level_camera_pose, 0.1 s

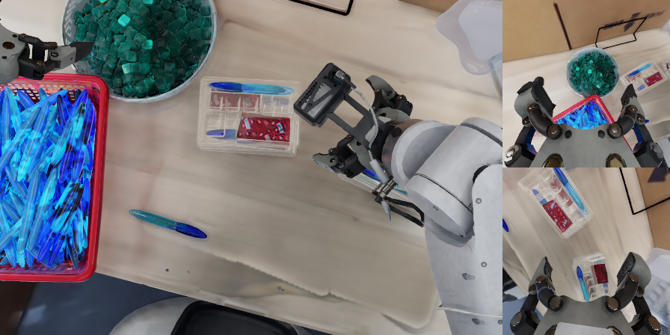R 127 783 186, -35 84 42, 64 -11 76, 121. L -251 694 296, 43 59 68, 86 -3 -52, 121. Camera 926, 0 99 16, 100 0 0
R532696296465584542564489576121 L437674324543559568586497448121

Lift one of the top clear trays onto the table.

R519700301463589527543491590121
